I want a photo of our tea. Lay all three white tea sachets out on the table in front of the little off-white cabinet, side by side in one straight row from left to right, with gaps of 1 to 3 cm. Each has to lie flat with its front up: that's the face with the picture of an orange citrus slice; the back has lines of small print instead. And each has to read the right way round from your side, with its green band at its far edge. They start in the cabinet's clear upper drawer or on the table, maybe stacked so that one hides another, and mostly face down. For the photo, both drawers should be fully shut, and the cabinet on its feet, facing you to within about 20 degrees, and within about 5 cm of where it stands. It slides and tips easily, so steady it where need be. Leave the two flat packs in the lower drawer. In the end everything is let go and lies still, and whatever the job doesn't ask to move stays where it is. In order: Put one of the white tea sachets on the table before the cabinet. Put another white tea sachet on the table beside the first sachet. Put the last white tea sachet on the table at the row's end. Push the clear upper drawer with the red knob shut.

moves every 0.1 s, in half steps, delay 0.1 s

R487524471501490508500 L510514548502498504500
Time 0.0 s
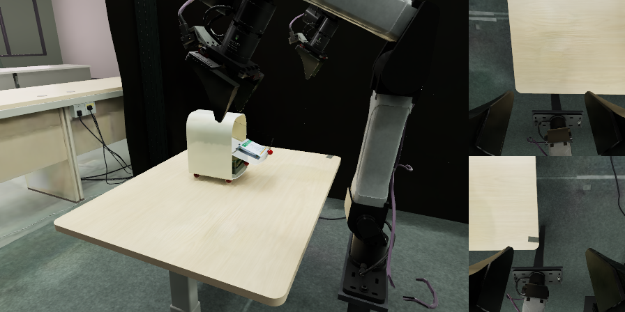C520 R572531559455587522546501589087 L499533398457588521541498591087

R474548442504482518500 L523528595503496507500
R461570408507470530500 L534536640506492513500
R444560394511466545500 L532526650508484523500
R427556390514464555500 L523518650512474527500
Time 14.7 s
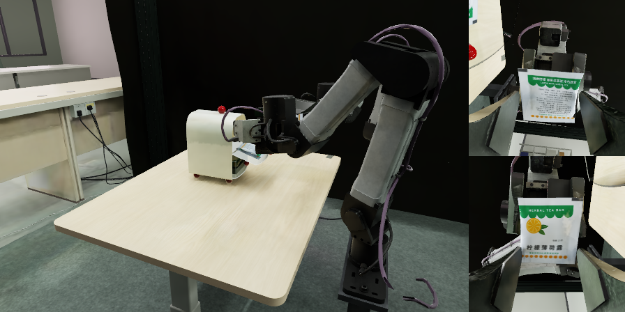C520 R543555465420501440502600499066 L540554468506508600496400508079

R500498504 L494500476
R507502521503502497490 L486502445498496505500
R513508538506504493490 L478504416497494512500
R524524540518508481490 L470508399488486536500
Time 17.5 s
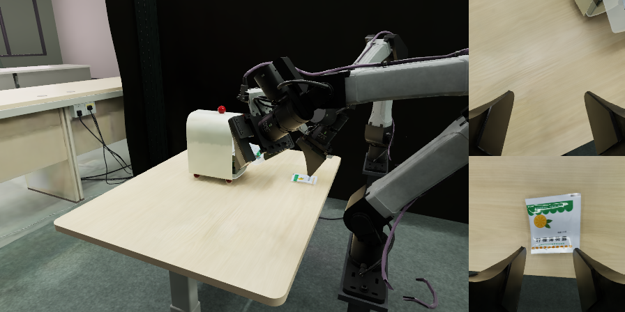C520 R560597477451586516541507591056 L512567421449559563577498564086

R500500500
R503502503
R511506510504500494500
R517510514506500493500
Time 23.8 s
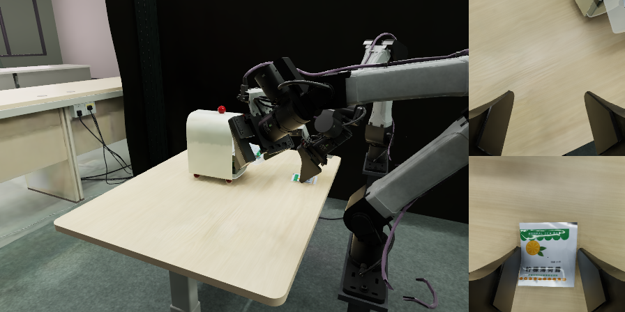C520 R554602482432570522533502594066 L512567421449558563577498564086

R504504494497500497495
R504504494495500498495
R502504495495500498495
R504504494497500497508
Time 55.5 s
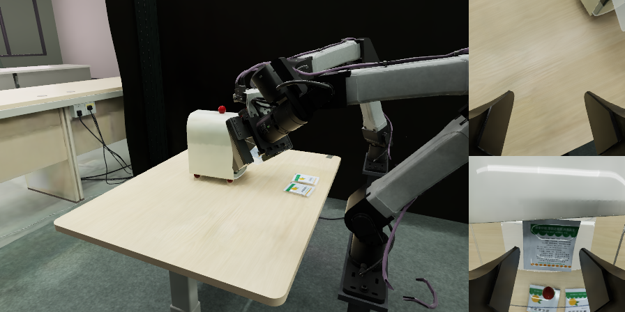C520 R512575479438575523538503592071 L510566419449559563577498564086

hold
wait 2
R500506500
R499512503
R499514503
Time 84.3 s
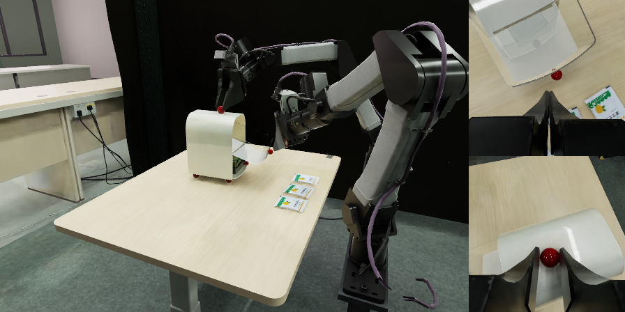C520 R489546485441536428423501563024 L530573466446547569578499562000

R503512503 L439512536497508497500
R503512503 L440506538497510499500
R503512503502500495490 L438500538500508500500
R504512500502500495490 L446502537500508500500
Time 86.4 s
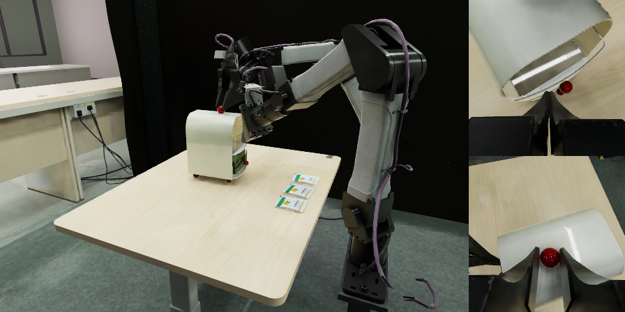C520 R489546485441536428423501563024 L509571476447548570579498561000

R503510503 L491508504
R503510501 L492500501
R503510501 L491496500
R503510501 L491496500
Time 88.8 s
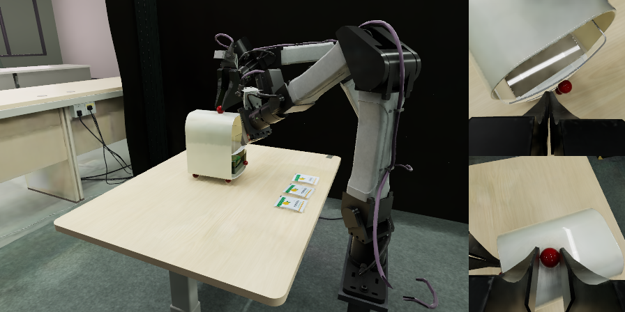C520 R488546485441537428423500564025 L508573477449549570580498560001

R506504499500500496523 L547492429495496494515
R505488498497500499517 L553504398489500485508
R510482502497500499522 L536526364482502475529
R516474506497498497511 L517554337472502467522
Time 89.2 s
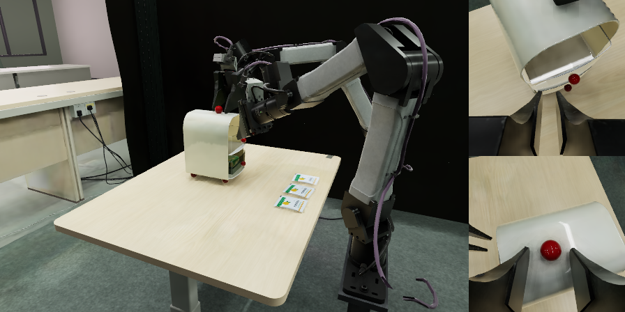C520 R488548486440539430424500564050 L505564468438542567574501568020

R531456521497500497514 L515576327464506459533
R548438533497502497508 L529584338464514453520
R572436544497518493507 L552586381468522453520
R595434561498534490500 L568584417474526452509
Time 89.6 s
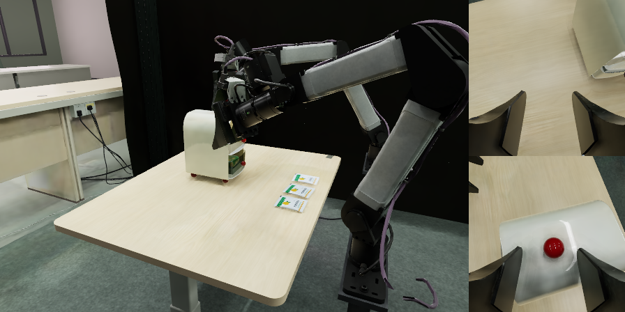C520 R490548487442540429423500563066 L492562438430548552561504579058

R625446574502558484500 L586576468483532457506
R627448575505576487500 L591566497489532461500
R627442575508588492500 L588554511493530466500
R620420578511596504500 L584550513496526467500
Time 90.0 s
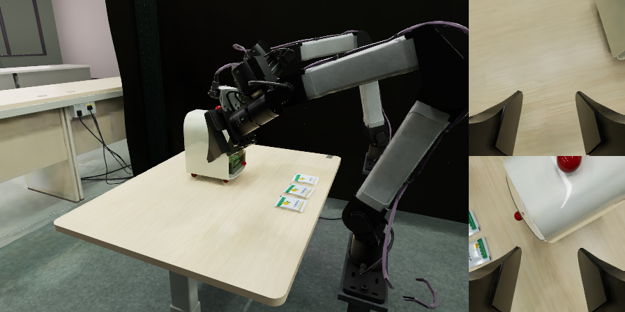C520 R512556499438559449443511582068 L492566430433556549562506578065

R613408577512600512500 L580548512497524469500
R611414573512600512500 L578546513497524469500
R584424561507586515500 L573544511498522470500
R562432551503572516500 L562542507497518473500
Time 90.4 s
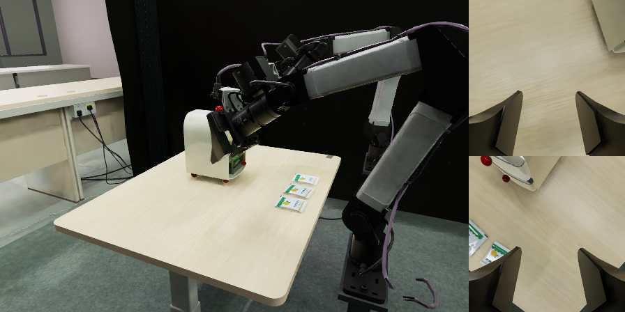C520 R534556510432572487484502599068 L495567430437559551565504576065

R528434533497548523500 L549536507497514477500
R505430515493530529500 L535526504497510484500
R490422502491518535500 L521514502498506490500
R484414494490512537500 L511508500
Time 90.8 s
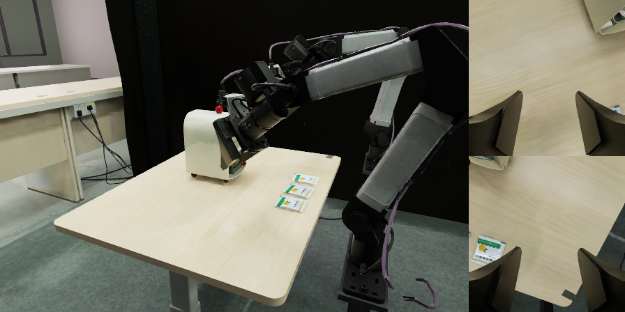C520 R541559517436577507505495600068 L501571431446565554570499571065

R481414491488508538500 L504504500
R480412489488506538500 L500500500
R480416489490504537500
R478428490493502534500 L496498500
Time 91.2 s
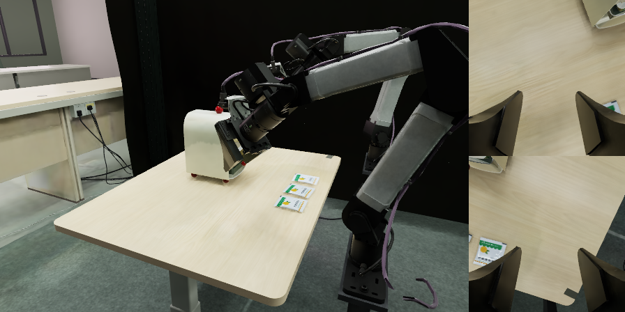C520 R542556517434575508509497600068 L503572431448566554571498570065

R474444492494500527500 L496498500
R474462496497500519500 L496498500
R479478498499500512500 L496498500
R484484498500500509500 L496498500
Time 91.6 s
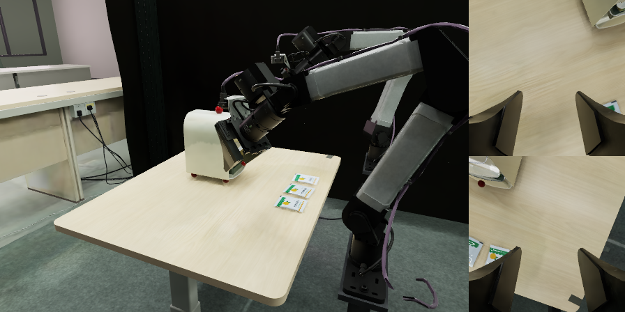C520 R541550516427568507510500600068 L503572431448566554571498570065

R488490499 L496498500
R496494500 L496498500
L496498500
L497498499
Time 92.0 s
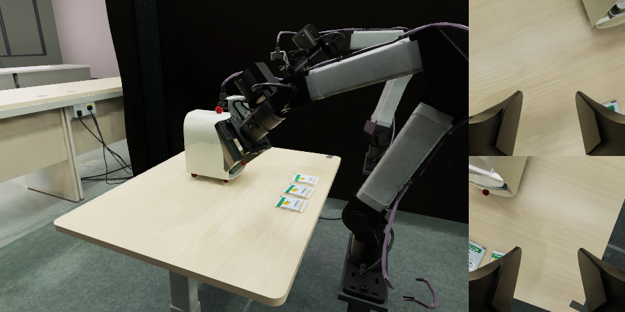C520 R539548516424565507510501599068 L503572431448566554571498570065

R502504499
R502504499
hold
R501504502
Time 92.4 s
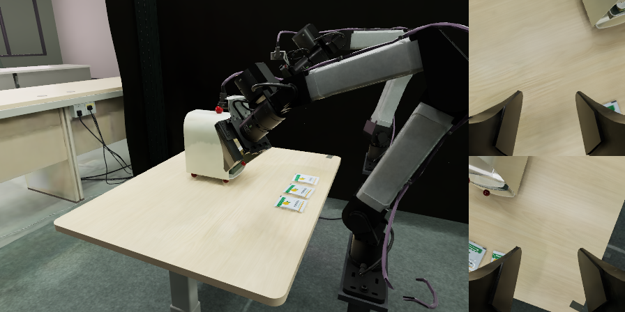C520 R539547516424565507510501600068 L503572431448566554571498570065

R501504502
R501504502
R501504502
hold
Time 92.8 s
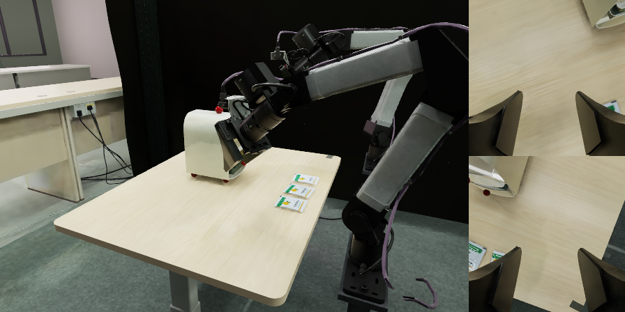C520 R539547516424565507510501600068 L503572431448566554571498570065

R501504502
hold
hold
hold
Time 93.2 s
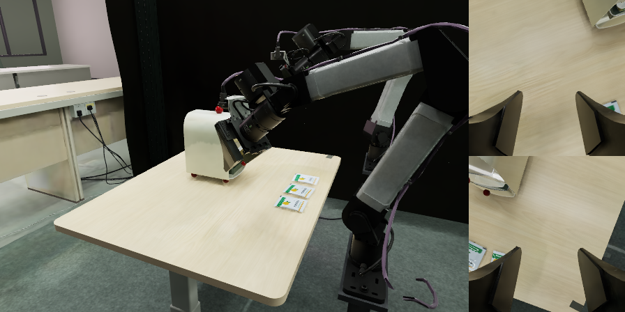C520 R539547516424565507510501600068 L503572431448566554571498570065

done
